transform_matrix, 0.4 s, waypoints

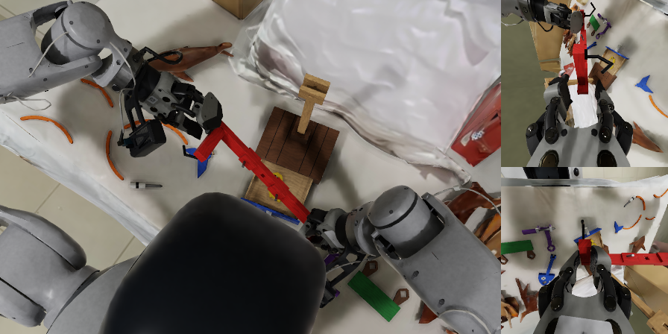R 276 -52 202, -23 44 -87, 16 90 41, 19. L 325 188 297, 8 -85 -53, -48 43 -77, 44. Camera 122 -30 1221, 19 12 -97, 54 -84 0
right matrix: -0.960 0.161 -0.229 0.276 0.045 0.897 0.440 -0.052 0.276 0.412 -0.868 0.202; gripper: 0.019
left matrix: -0.875 -0.478 0.077 0.325 -0.310 0.431 -0.847 0.188 0.372 -0.765 -0.526 0.297; gripper: 0.044

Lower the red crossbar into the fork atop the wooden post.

right matrix: -0.962 0.153 -0.226 0.273 0.041 0.899 0.436 -0.042 0.270 0.410 -0.871 0.208; gripper: 0.000
left matrix: -0.875 -0.479 0.079 0.325 -0.312 0.432 -0.846 0.188 0.371 -0.765 -0.527 0.297; gripper: 0.045
